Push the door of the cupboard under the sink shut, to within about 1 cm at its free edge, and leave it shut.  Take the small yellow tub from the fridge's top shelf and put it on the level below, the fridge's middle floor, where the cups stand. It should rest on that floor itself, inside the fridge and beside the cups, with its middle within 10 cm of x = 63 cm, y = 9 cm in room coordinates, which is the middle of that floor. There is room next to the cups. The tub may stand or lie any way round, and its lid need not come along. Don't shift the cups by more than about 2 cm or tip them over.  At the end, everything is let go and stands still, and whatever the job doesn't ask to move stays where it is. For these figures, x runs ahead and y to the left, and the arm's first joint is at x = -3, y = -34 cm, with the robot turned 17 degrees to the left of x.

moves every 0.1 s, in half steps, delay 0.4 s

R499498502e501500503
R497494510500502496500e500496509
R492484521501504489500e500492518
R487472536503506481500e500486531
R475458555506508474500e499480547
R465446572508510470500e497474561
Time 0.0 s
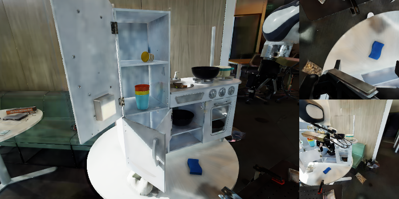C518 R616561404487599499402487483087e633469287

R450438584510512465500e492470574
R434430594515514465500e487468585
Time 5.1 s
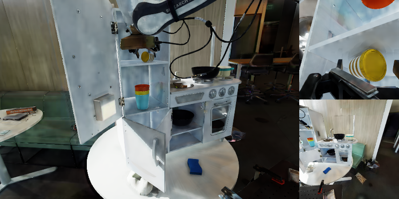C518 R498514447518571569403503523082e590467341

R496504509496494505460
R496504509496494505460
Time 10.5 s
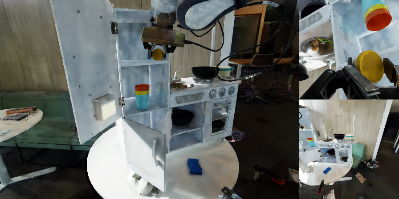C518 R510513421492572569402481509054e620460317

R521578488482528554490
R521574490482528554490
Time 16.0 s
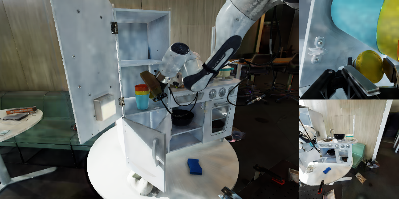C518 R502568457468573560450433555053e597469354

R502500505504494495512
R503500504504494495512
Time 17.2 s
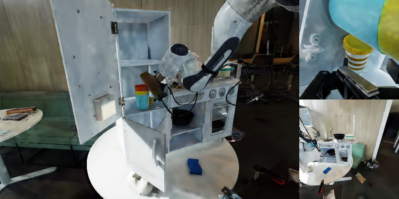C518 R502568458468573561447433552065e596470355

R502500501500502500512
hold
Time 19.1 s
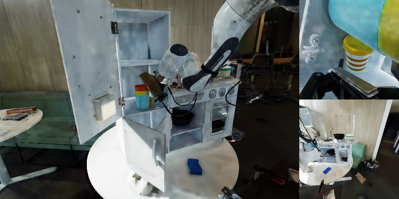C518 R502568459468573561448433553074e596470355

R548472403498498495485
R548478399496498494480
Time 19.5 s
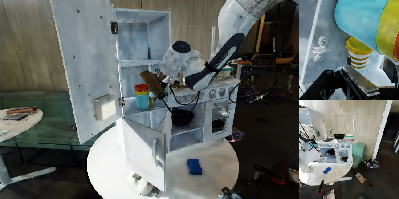C518 R503565452468573561447433552051e598467350

R534506412494484479491
R525520423492476471493
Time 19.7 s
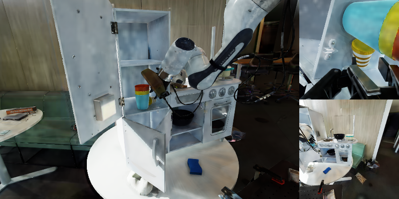C518 R505563446468573560447433552039e601465344

R514534431489468463489
R503544435487464463494
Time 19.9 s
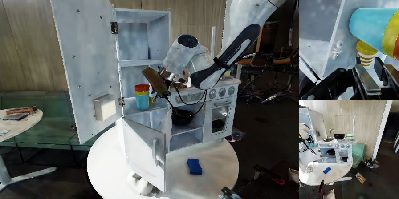C518 R506562440468574559446434553027e603463340

R499548439485462462488
R498550445485460462493
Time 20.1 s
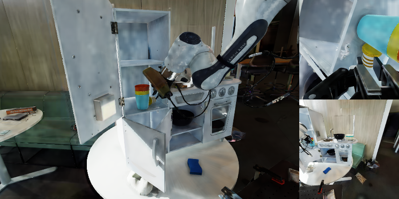C518 R507562434469576557442437552021e605462336

R497556456485458462490
R494560466487458463495
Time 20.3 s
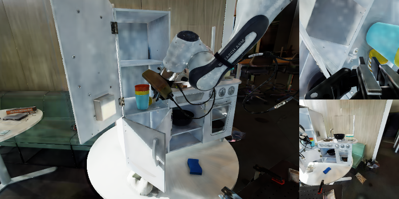C518 R507564430472580553433444549015e605462334

R492568480487456467500
R491574491486454469500
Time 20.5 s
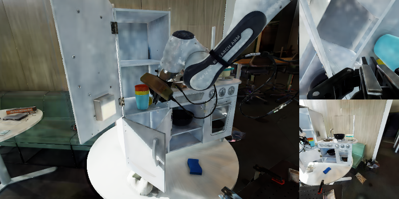C518 R506567425475585547424453545007e604462333

R494578499485452471500
R495578502486452473500
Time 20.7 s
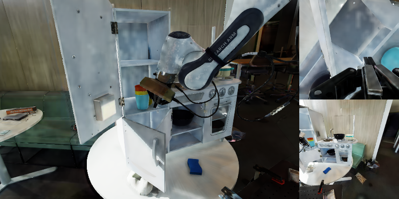C518 R506571421479588542416462539002e603462334

R521560490490458479500
R546540478495466484500
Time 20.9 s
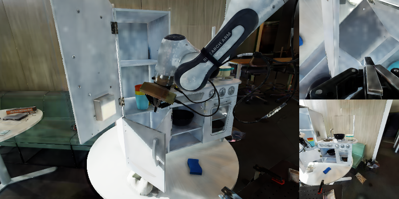C518 R506576419483591537410470531000e601463335

R558520473497474487500
R582506469501474489500
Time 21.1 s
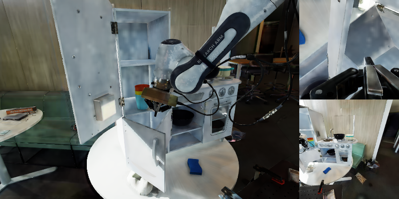C518 R506581418486594532405478521000e599464338

R599496466502472492500
R608492466504472493500
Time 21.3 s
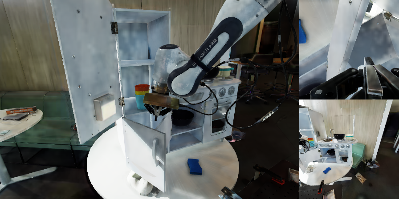C518 R506586417487595528402483512000e597465341

R619490476505468494500
R621490486508466493500
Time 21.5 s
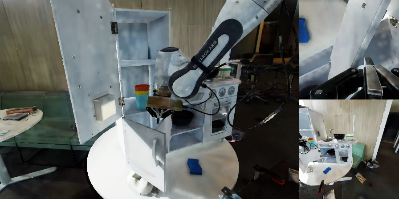C518 R509589416489596527401487506000e597465341

R617490493508464493500
R615492505508464493500
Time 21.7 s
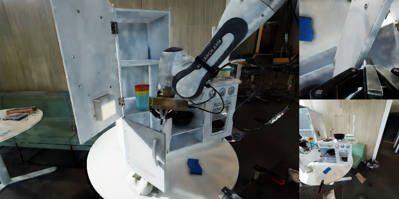C518 R514589413490596526401490500000e599464338

R615492516507464495500
R607492523507468495500
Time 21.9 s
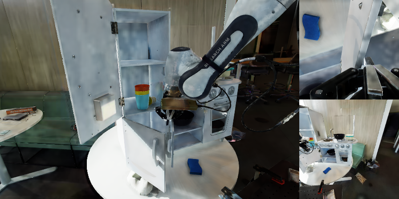C518 R521589412491596526401492493000e603462335

R602492537510474498500
R595490547513480500500
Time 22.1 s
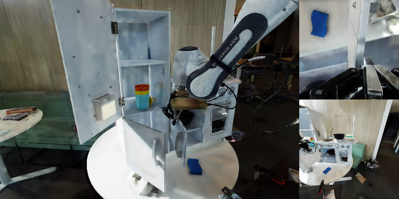C518 R528589412491596526401495484000e606461332

R587492549513484502500
R580492559516490503500
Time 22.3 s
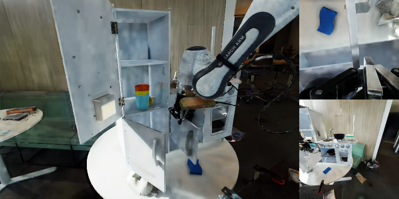C518 R535589414491596526403498476000e609461330

R573494569518494504500
R565494572518496504500
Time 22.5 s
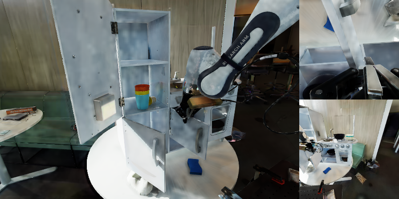C518 R542589417491596527404499471000e611460329

R554498580518498504500
R542502587518498504500
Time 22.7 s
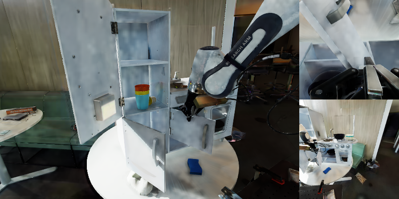C518 R547589421490595529405500469000e612460329

R532504585518498504500
R523504585518498504500
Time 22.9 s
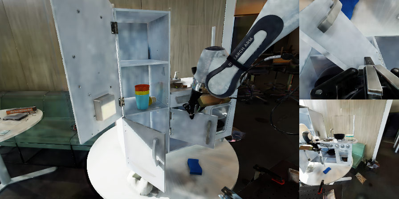C518 R552588426489594532405500468000e613460330

R516504577516500503500
R511504568513500504500
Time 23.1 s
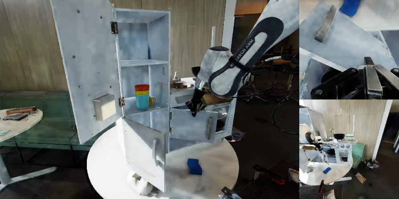C518 R556587431488593536405500469000e613460331

R508504553510500503500
R500502545507500504500
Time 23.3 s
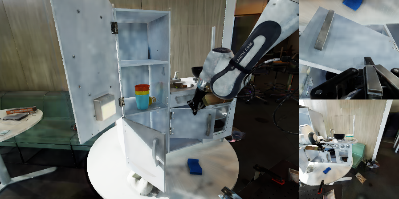C518 R558587436487591540405500469000e612461334

R497500538505500503500
R495500533
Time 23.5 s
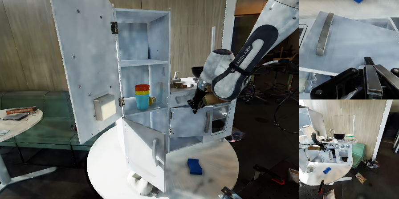C518 R559587441487589543405501469000e611461337

R497500530
R498500526
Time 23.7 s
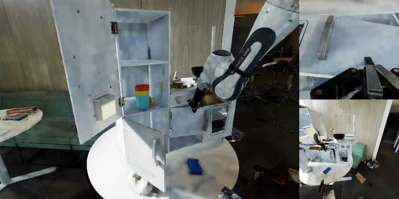C518 R559588444487589544405501470000e610462339

R499500524
R498500521
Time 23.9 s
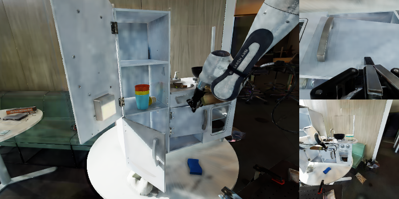C518 R559588446487589545405501470000e610462341

R498500521
R499500520
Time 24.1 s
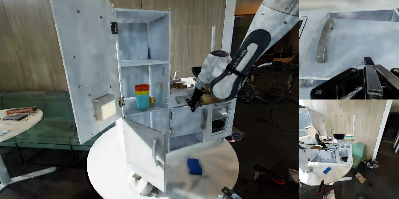C518 R558588447487588545405501470000e609463342

R499500520
R499500520
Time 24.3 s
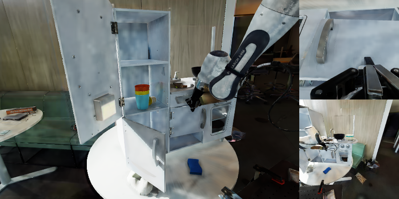C518 R558588448487588545405501470000e609463342

R500500518
R499500515
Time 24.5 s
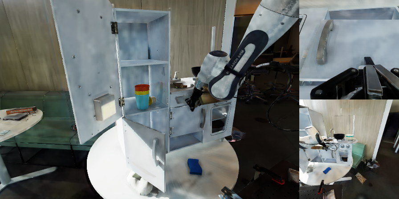C518 R558588449487588545405501470000e608463343

R501500512
R500500509
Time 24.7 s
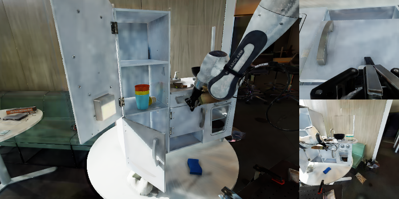C518 R558588450487588545404501471000e608463343

R500498509
R500498509
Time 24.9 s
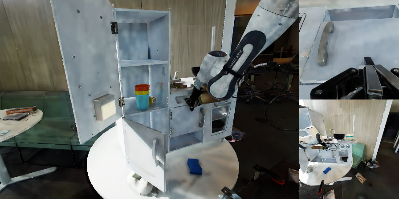C518 R557588450487588545404500471000e608463344

R500498509
R500498509
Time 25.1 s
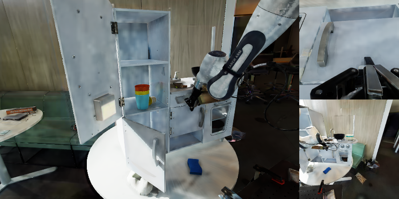C518 R557588451487588545404500471000e608463344

R500498509
R515490483504498502514
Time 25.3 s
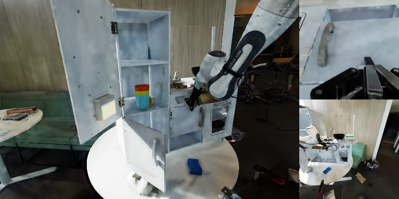C518 R557588451487588545404501471000e608463344

R529484459504498502512
R535480448504498502509
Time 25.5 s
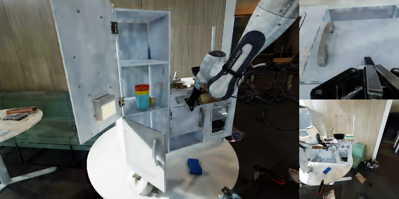C518 R557588451487588545405501470000e608463344

R552456434496502500524
R568432429488506497524
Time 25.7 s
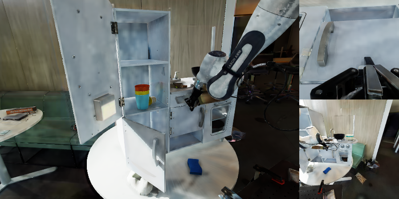C518 R557588451487588545405501470002e608463344

R583412427480510495540
R582398424477510493540
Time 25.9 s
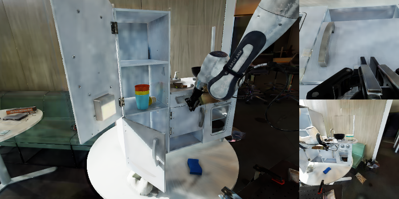C518 R558588450486588546405500470013e608463343

R583396422474512494540
R580398423473512496540
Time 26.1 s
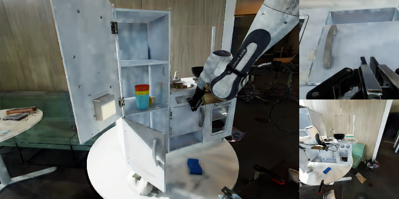C518 R561586448486588545404500471017e610462340

R556428441480508499539
R530458457487502500530
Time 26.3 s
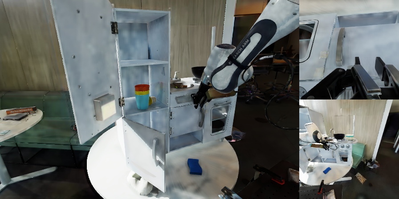C518 R567580445490590542403501474035e615461333

R511486468491500500520
R503502475493500501511
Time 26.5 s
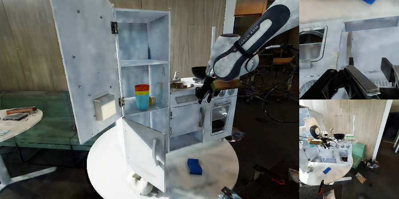C518 R573573442493593537403501477054e620460324

R502506479494500499500
R501506480
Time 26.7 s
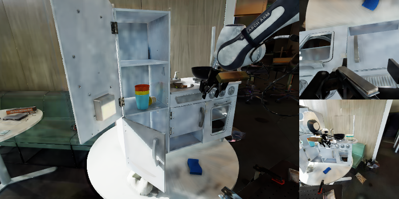C518 R578567439494594533402501480072e624460318

R502502483
R502500487
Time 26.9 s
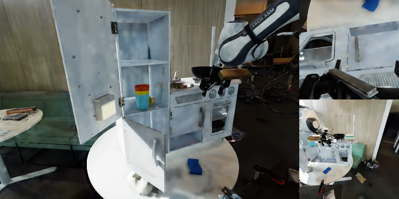C518 R578565438494594533402501480087e625460316

R504496493
R503496495
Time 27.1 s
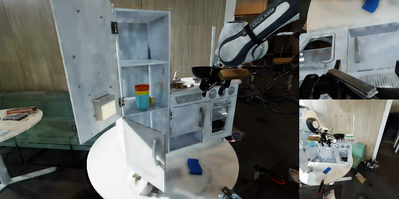C518 R578566437494595531402501480087e625460316

R503498495
R502500496
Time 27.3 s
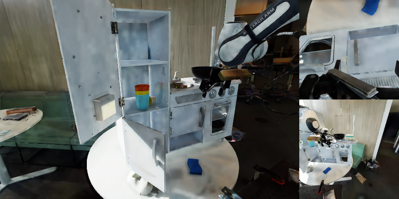C518 R578566436494595530402501479087e626460316

hold
hold
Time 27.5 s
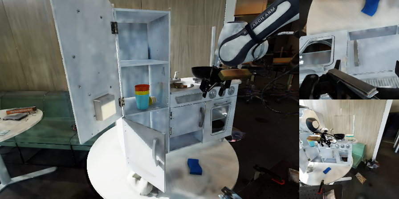C518 R578566436494595530402501479087e626460316

hold
hold
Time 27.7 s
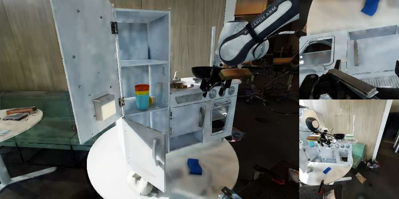C518 R579566436494595530402500479087e626460316

hold
hold
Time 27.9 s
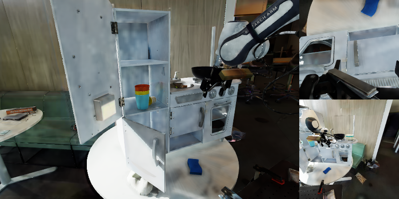C518 R579566435494595530402500479087e627460315

hold
hold
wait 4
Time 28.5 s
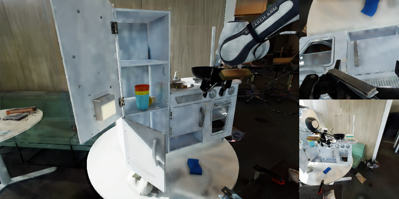C518 R579566435494595530402500480087e627460315

hold
hold
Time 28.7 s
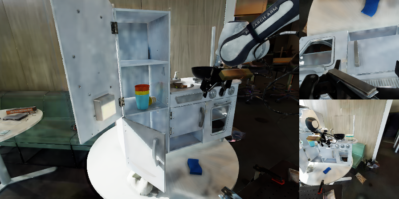C518 R579566435494595530402501480087e627460315

hold
hold
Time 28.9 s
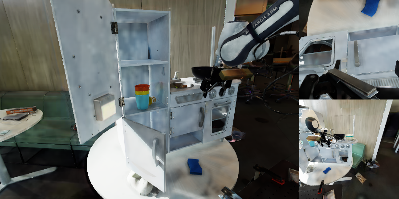C518 R579566435494595530402501480087e627460315

done
